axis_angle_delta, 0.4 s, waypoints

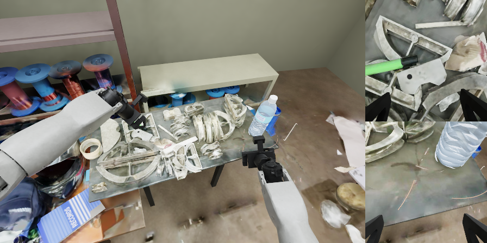R 593 -292 68, 79 -10 -60, 2 -98 19, 89. L 702 247 162, 29 -28 -91, -71 -71 -1, 77. Base. Camera 156 60 794, 65 -2 -76, -1 -100 2

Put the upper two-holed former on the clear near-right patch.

right position: 0.0 0.0 0.0; gripper: 8.9
left rotation: 0.62 0.27 0.73 0.1; gripper: 7.6
base: 1.6 0.3 -2.2
